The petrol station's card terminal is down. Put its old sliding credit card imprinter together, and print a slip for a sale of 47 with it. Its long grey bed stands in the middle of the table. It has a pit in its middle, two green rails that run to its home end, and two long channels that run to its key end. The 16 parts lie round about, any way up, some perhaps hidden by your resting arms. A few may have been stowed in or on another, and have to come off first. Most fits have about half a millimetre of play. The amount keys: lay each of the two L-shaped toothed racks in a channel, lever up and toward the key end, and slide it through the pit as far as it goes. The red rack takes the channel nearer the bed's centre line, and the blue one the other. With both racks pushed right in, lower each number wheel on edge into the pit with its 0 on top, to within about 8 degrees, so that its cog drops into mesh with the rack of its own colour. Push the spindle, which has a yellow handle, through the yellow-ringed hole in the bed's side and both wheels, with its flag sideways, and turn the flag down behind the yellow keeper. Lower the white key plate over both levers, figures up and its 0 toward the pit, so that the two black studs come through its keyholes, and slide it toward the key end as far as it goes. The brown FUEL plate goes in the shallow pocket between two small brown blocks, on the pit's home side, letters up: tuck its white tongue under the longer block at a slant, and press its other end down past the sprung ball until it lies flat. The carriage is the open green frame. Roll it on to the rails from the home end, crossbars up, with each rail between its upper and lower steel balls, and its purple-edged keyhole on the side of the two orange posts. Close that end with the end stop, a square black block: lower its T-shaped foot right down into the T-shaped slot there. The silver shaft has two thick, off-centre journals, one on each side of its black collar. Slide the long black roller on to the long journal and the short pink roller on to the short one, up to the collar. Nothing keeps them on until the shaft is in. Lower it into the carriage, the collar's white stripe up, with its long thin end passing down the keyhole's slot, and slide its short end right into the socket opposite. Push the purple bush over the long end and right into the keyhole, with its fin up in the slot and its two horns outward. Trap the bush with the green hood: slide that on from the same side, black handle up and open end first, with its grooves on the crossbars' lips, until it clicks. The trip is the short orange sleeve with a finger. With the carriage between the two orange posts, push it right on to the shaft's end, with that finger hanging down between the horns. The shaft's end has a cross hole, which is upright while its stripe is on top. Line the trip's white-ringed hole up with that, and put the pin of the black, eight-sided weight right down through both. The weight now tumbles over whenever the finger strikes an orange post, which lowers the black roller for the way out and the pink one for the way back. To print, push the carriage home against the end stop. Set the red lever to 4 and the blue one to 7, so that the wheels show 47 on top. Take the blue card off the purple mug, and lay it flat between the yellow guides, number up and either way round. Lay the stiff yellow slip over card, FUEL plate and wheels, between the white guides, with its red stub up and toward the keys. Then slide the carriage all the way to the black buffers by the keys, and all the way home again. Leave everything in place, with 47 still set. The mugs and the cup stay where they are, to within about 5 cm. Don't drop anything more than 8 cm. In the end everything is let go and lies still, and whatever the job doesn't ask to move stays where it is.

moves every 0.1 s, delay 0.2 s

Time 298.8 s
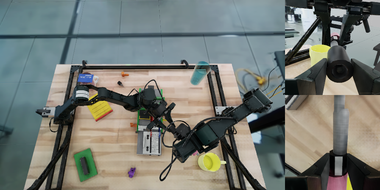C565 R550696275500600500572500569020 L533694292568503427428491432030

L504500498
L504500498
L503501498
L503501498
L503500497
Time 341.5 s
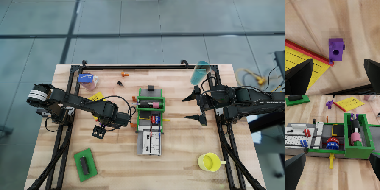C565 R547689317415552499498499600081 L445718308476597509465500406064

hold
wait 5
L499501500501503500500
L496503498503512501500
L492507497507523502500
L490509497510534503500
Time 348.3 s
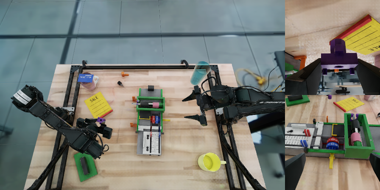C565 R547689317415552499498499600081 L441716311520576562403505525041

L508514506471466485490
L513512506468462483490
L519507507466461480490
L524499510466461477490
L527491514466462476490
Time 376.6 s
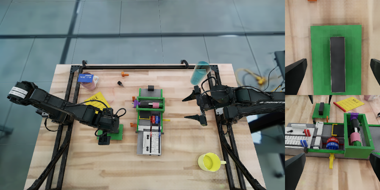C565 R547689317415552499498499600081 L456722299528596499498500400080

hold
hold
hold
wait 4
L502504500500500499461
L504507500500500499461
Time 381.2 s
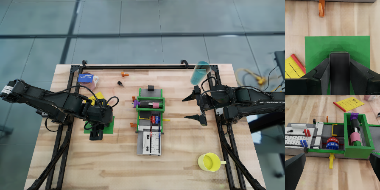C565 R547689317415552499498499600081 L453693300529596499499500400022

hold
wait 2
L505500503
L517506512
L531512525501501500490
L542518539
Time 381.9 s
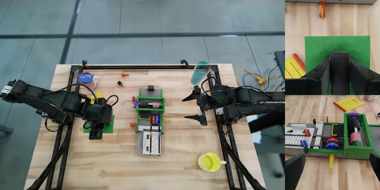C565 R547689317415552499498499600081 L456694302529596500499500400022

L545523550501502500490
L541526558500502499490
L534525559500502498490
L524522551
L513514533
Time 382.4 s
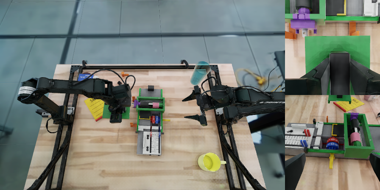C565 R547689317415552499498499600081 L475706327530596499497500400022

L505506514
L501501502
hold
hold
hold
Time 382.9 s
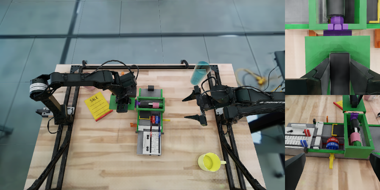C565 R547689317415552499498499600081 L478710335530595499496500400022

hold
L502500500
L504501500
L505501499
L505500500
L505499500
L505499500
L505500500
L505500499
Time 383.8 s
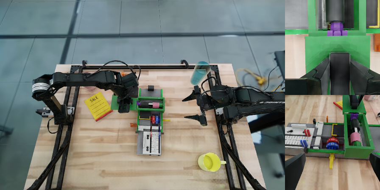C565 R547689317415552499498499600081 L481710335530595499496500400022

L505500499
L505499500
L505499500
L505500500
L505500500
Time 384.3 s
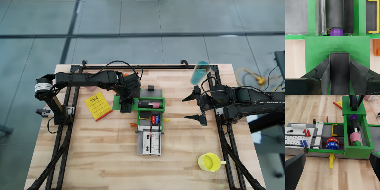C565 R547689317415552499498499600081 L483710335530595498496500400022

L503500500
hold
hold
hold
hold
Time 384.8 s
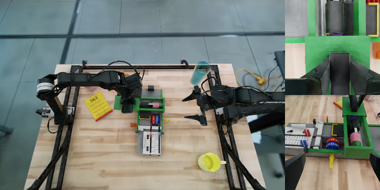C565 R547689317415552499498499600081 L485710335530595498496500400022

L502499500
L504499500
L505500500
L506500500
L505500500
L505499500
L505500500
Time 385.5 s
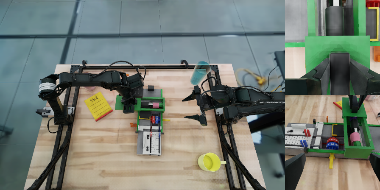C565 R547689317415552499498499600081 L487710335530595498495500400022

L505500500
L505500500
L505500500
L505500500
L504500500
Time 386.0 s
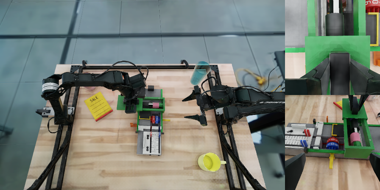C565 R547689317415552499498499600081 L490710335530595498495500400022

L504500500
L505500500
L505500500
L505500500
L505500500
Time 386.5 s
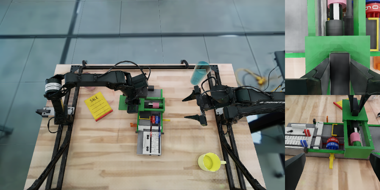C565 R547689317415552499498499600081 L492710334530595498495500400022

L504500500
L505500500
L505501500
L505500500
L504500500
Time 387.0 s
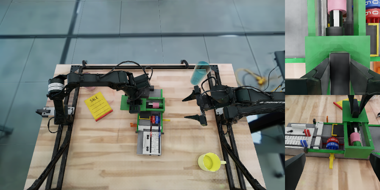C565 R547689317415552499498499600081 L494710334530595498495500400022

L504500500
L505500500
L505500499
L505500500
L504500500
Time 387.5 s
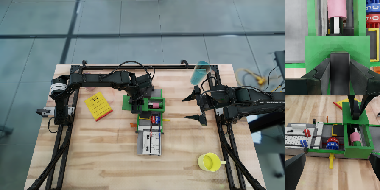C565 R547689317415552499498499600081 L497710334530595498496500400022

L505500500
L505500500
L505500500
L505500499
L505500500
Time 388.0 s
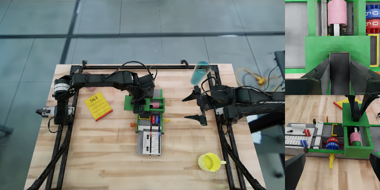C565 R547689317415552499498499600081 L499710334530595498496500400022

L504500501
L504500500
L504500500
L505500500
L505500500
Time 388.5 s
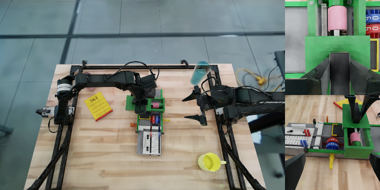C565 R547689317415552499498499600081 L502710334530595498495500400022

L505500500
L505500500
L505500500
L505500500
L504500500
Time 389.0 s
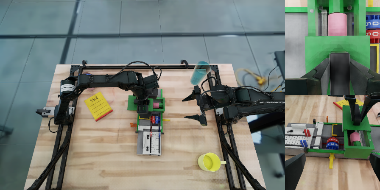C565 R547689317415552499498499600081 L504710334530595498496500400022

L504500500
L504500500
L505500500
L505500500
L505500500
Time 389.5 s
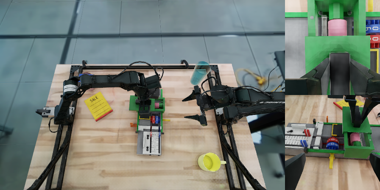C565 R547689317415552499498499600081 L506710334530595498495500400022

L505500500
L505500500
L505500500
L505500500
L505500500
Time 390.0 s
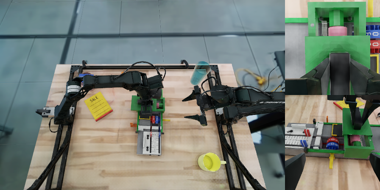C565 R547689317415552499498499600081 L509710334530595498496500400022

L505500500
L504500500
L504500500
L505500500
L505500500
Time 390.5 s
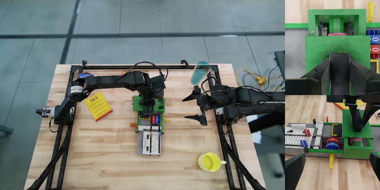C565 R547689317415552499498499600081 L511710334530595498495500400022

L505500500
L505500500
L505500500
L505500500
L505500500
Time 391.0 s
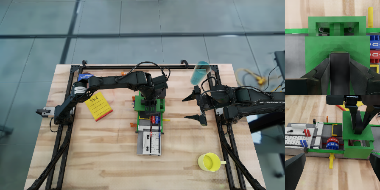C565 R547689317415552499498499600081 L514710334530595499496500400022

L504500500
L503500500
L500500500
hold
hold
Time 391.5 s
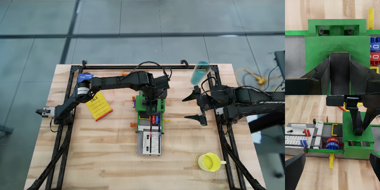C565 R547689317415552499498499600081 L514710334528596499496500400022

hold
hold
L501500500500500501514
L501500500500500501510
L501500500500500500508
hold
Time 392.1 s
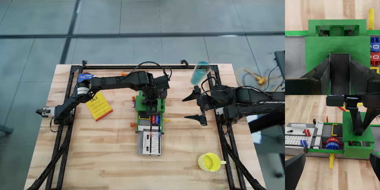C565 R547689317415552499498499600081 L515710334529596499496500400031

hold
hold
L497490500
L494480500
L494480501500500500540
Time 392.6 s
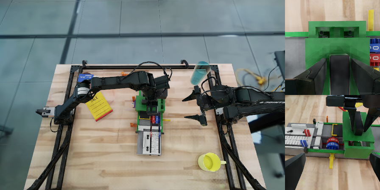C565 R547689317415552499498499600081 L515709334529596499496500400031

L496486500500500499540
L498494500500500500538
L499498500500500500519
L500500500500500500508
hold
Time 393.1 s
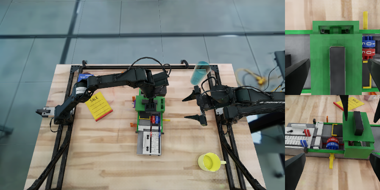C565 R547689317415552499498499600081 L513703334529596499496500400079

hold
hold
L493488499
L486476498
L484471498500500500460
L485473498500500500460
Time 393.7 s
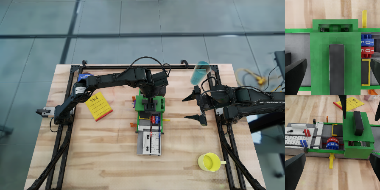C565 R547689317415552499498499600081 L510698333529596499496500400080

L491485499500500500471
L497495500500500500490
hold
hold
hold
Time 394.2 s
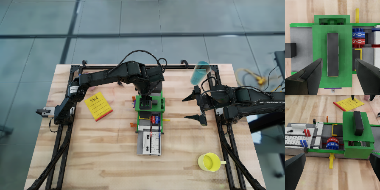C565 R547689317415552499498499600081 L507691333529596499496500400040

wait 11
L500501501
L498504506498496501500
L497507514496490502500
L495509521493484503500
L493512526491479503500
L491514531489475504500
L488516535488472505500
